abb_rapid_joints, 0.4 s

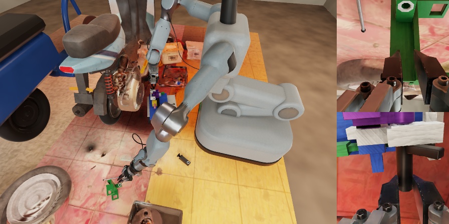R joints 36 77 -122 88 55 -22 -22, 451 -139 176, 7 -4 -100, 94 32 6, 14. L joints 1 -27 106 -70 45 29 11, 431 630 100, 60 37 -71, -54 84 -2, 14. Camera 63 880 1126, 16 -63 -76, -97 -25 0
T_ROB_R: MoveAbsJ [36.0,76.8,-122.4,88.0,54.6,-22.0,-21.6], vmax, fine, tool0;
T_ROB_R: g_MoveTo 14.5;
T_ROB_L: MoveAbsJ [1.2,-27.4,105.6,-69.8,44.7,29.4,10.8], vmax, fine, tool0;
T_ROB_L: g_MoveTo 14.0;

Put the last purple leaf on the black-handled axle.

T_ROB_R: MoveAbsJ [35.6,76.0,-121.4,88.0,53.4,-22.8,-22.2], vmax, fine, tool0;
T_ROB_R: g_MoveTo 0.0;
T_ROB_L: MoveAbsJ [3.4,-27.3,102.0,-68.7,46.6,28.4,11.6], vmax, fine, tool0;
T_ROB_L: g_MoveTo 12.7;
